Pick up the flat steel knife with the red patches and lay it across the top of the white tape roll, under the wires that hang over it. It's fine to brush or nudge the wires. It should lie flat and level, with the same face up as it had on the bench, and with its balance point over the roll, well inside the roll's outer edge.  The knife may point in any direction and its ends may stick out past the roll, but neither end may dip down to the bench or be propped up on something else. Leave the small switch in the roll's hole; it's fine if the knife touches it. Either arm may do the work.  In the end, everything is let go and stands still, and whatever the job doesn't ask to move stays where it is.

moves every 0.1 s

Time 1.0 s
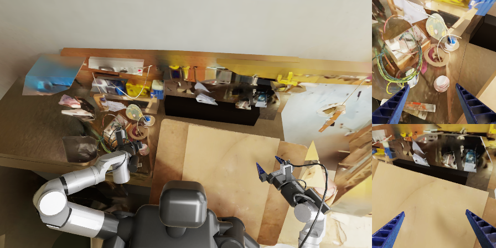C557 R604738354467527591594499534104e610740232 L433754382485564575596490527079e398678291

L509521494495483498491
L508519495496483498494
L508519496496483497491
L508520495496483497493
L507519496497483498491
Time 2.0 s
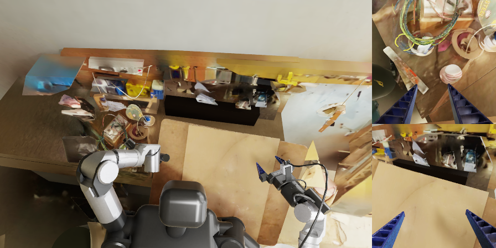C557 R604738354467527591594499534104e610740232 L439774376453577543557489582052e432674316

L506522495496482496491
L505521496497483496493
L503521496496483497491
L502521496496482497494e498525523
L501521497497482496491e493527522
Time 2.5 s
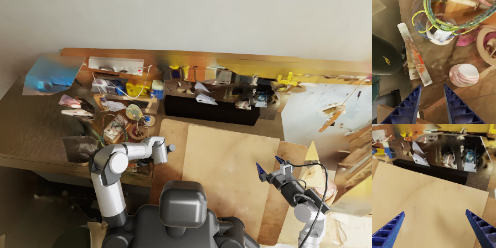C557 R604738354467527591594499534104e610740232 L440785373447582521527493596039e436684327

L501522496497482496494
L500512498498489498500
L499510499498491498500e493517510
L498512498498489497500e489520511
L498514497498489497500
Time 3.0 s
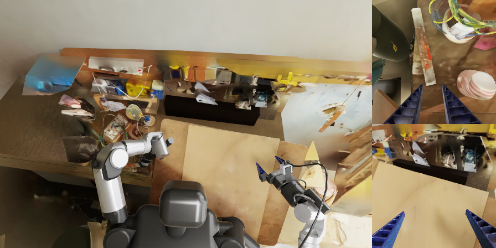C557 R604738354467527591594499534104e610740232 L440792372448585506505496600035e434693333

L500507499499493499500
L499506499499495499500
L498506499498494499500e492513505
L497507499498494499500e490515506
L499507500499494498500
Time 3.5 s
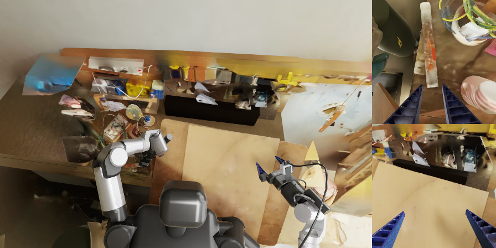C557 R604738354467527591594499534104e610740232 L439795371448586498495499600035e432698336

L498506499499494499500
L498505499499494499500
L499504499499496499500e493510503
L499502499e493507502
hold
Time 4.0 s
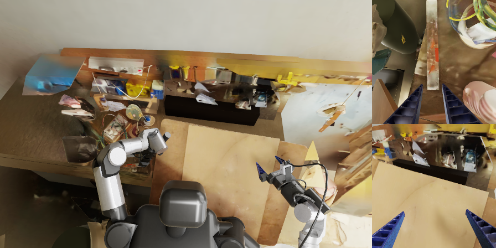C557 R604738354467527591594499534104e610740232 L438798371450586493488501599035e430702337

hold
hold
L499502500
L498504500
L496505499
L495504499
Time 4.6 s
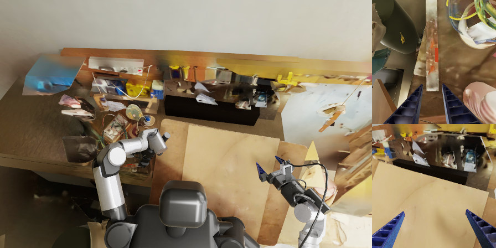C557 R604738354467527591594499534104e610740232 L437799371450587493488500599035e429703337

L495505499
L496505499e491509501
L496506498e490510501
L498506498
L497505499
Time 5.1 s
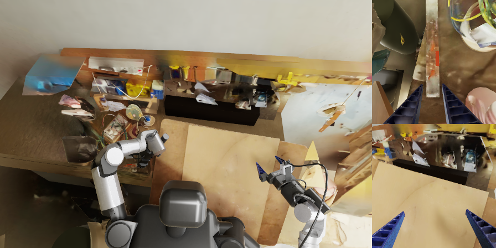C557 R604738354467527591594499534104e610740232 L435801371450586493487500599035e426706338

L497505499
L497506499
L496506499
L496505499e493508500
L496505499e492509500
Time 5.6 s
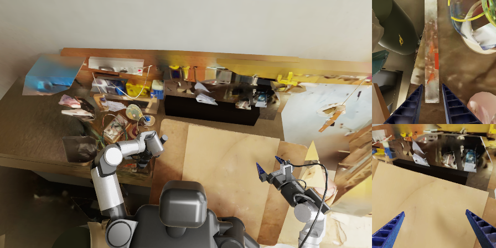C557 R604738354467527591594499534104e610740232 L434804371450586494487500599035e425708338

L499505498
L500504499
L500503500
L500504500
L500504500
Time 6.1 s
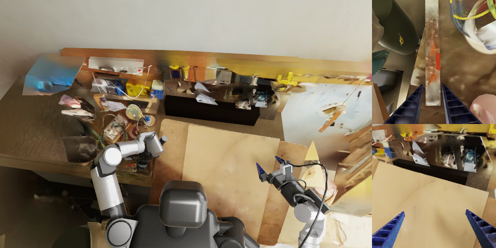C557 R604738354467527591594499534104e610740232 L433805370450586493487500599034e424709338

L500504500
L500500500
hold
L500500500
hold
L500500500500500500466
L500500500500500500466
L500500500500500500475
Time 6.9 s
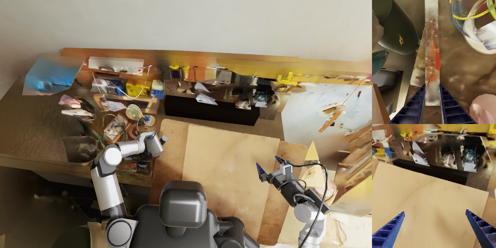C557 R604738354467527591594499534104e610740232 L433805370450586493487500599025e424709338

L500500500500500500475
L500500500500500500475
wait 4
L504492499500501499490
L509484499500503499490
L516480493500508498490
L521481487500513496490
L521483484500516496490
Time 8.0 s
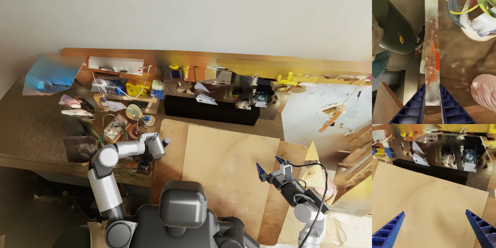C557 R604738354467527591594499534104e610740232 L440798367453588500501501600025e422703336

L520485484500517496490
L517487486500517496490
L514487489500517496490
L511489490500517496490
L510490491500516497490
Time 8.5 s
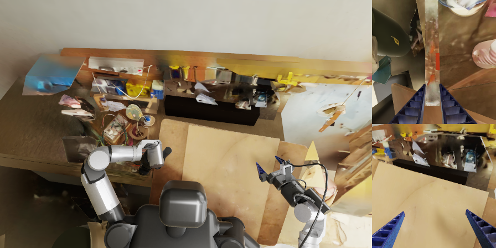C557 R604738354467527591594499534104e610740232 L447792360461591511528500596025e418697331

L505494495500509498490
L502498499500503499490
hold
hold
hold
L502497510499506498490
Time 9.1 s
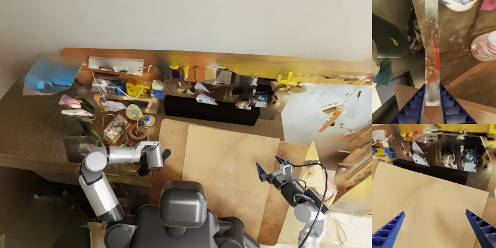C557 R604738354467527591594499534104e610740232 L448790360464592514537501593025e416697330

L504495519498510497490
L500498522500506497490
L496503521500503498490
L489504517
L486504513501498501490
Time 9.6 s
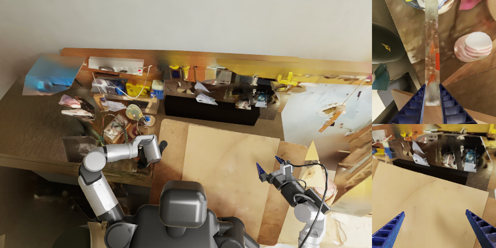C557 R604738354467527591594499534104e610740232 L448790369469594516546501589025e415698330

L484506510502497503490
L484507509502497505490
L483508507502497507490
L482508507503497508490
L479507508502496506490
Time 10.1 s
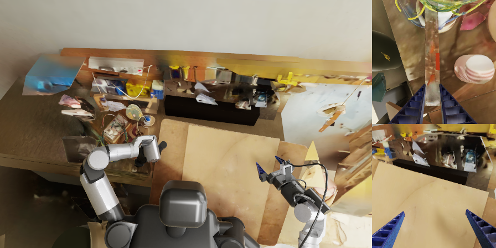C557 R604738354467527591594499534104e610740232 L440793374459589519542500591025e416700332

L477506510501495505490
L473505514501494503490
L474504514501494502490
L482502509501496501490
L488502509500494501490
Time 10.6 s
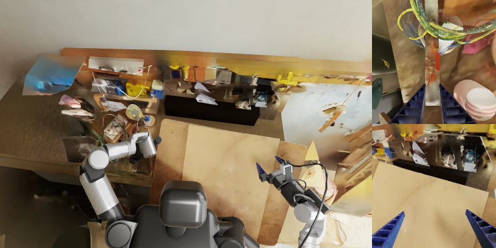C557 R604738354467527591594499534104e610740232 L429796380454587516533500594025e415703333

L489502511500492501490
L489502511500492501490
L490501508500494501490
L493501505500496500490
L495502504499496500490
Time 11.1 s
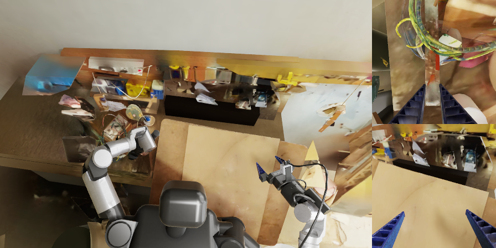C557 R604738354467527591594499534104e610740232 L425796385452587512523500597025e417705334

L497502504499496501490
L497502505500496501490
L497502505500496500490
L496502505500495500490
L497502503500496501490
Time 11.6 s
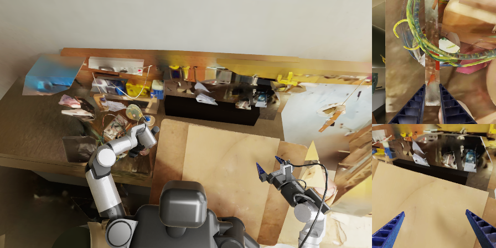C557 R604738354467527591594499534104e610740232 L424797388451587508517500599025e419707336

L498501501
hold
hold
hold
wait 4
L500500500500500500514
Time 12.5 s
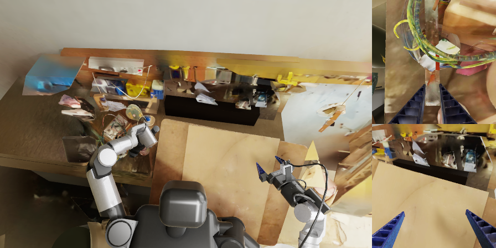C557 R604738354467527591594499534104e610740232 L423797388450586508515500599025e420708337

L500500500500500500510
L500500500500500500508
hold
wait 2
L503491500
L505482499
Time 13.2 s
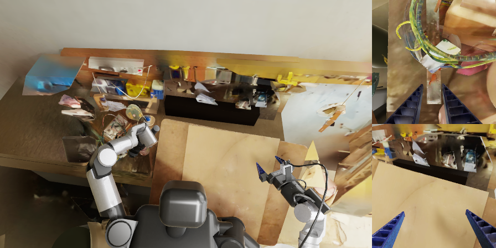C557 R604738354467527591594499534104e610740232 L424795387450586507515501599034e420706336

L511469500
L515461500
L518462501
L516467500
L510482500
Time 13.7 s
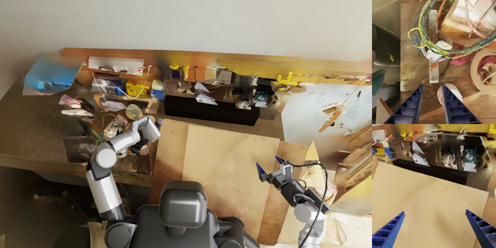C557 R604738354467527591594499534104e610740232 L430780386450586507515501599034e423700334

L504494501
hold
hold
hold
hold
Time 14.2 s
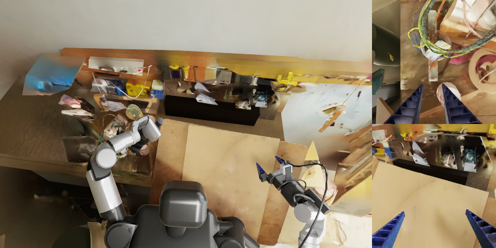C557 R604738354467527591594499534104e610740232 L430778387450586508515500599034e423699334

hold
hold
hold
hold
hold
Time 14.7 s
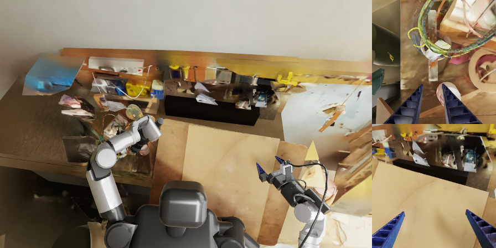C557 R604738354467527591594499534104e610740232 L431778387450586508515500599034e423699334

hold
hold
hold
hold
hold
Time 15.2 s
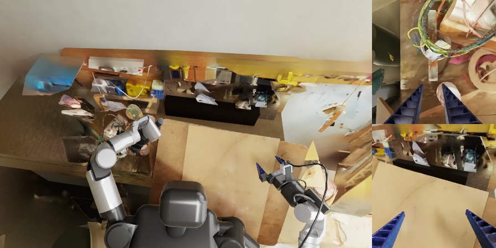C557 R604738354467527591594499534104e610740232 L431778387450586508515500599034e423699334

done
